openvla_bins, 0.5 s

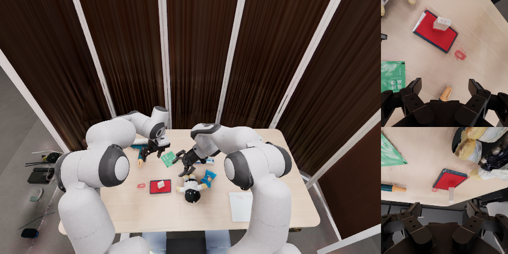R -80 241 1148, -76 63 17, 45 69 -56, 85. L -225 182 1156, -25 83 50, -76 16 -63, 85. Camera 1128, 3 -67 -74

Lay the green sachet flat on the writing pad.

174 123 122 128 133 133 255 148 118 143 126 123 138 254
